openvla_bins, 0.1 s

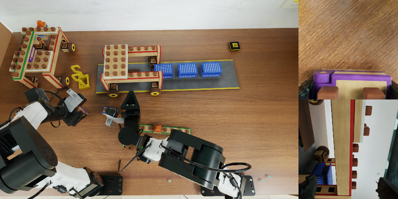R -69 -8 705, -3 -93 37, 0 -37 -93, 65. L -308 50 803, 35 -3 94, 73 64 -25, 63. Camera 785, -1 -36 -93

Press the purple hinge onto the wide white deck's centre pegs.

128 128 128 128 128 128 177 128 126 126 129 127 128 59
